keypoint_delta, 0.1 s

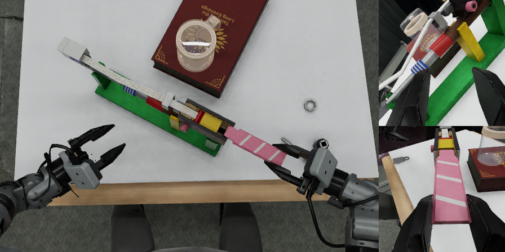R 156 788 90, -86 27 44, 47 6 88, 31. L -143 812 127, 79 21 58, 38 57 -73, 41. Camera 952, 0 98 18, 100 0 0

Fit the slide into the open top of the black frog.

R498499502514500527485496472 L500500500502503497498497503
